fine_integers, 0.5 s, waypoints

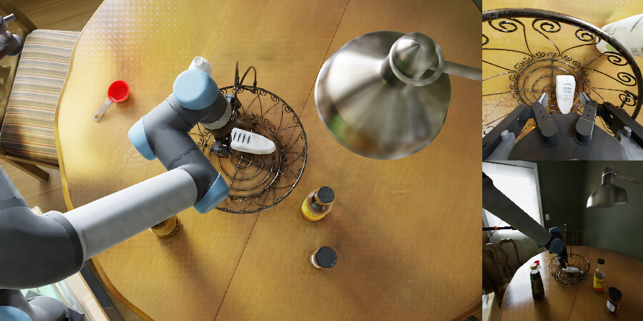R 576 -221 76, 7 -24 -97, 99 17 3, 69. Camera 255 -371 1282, 22 9 -97, 39 -92 0
57576,-22099,7604,18916,22328,-2066,6900

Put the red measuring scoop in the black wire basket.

53998,-11340,17635,17770,24410,-1254,6943
